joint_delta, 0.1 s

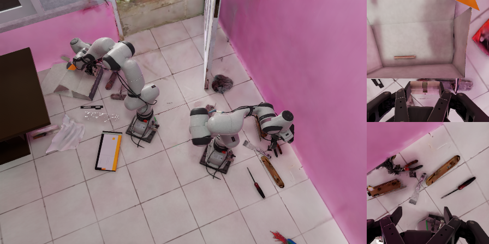R joints -47 -53 -26 -156 -21 105 19, 63 -592 313, -1 0 -100, -98 -21 1, 89. L joints 58 18 16 -118 -12 126 -16, 169 823 146, 4 -16 -99, 99 13 2, 61. Camera -909 -379 2214, 41 17 -90, 39 -92 1

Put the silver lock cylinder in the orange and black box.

L496503504511505482466460
